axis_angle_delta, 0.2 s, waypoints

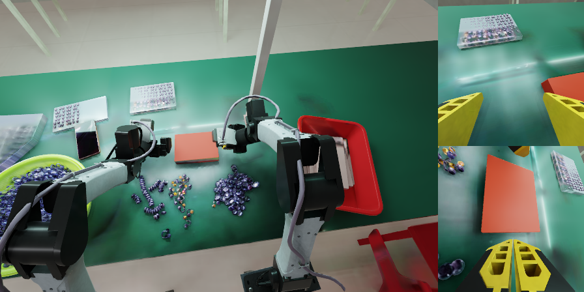R 458 -169 56, 35 59 -73, 93 -11 36, 0. L 535 87 47, 75 -27 -60, -30 -95 6, 93. Camera 68 -68 705, 50 -11 -86, -21 -98 0

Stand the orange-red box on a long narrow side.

right position: 0.0 -0.4 -2.9; rotation: -0.04 0.85 0.52 1.3
left position: -1.0 -0.4 -3.4; rotation: -0.02 0.98 0.19 2.0; gripper: 9.4
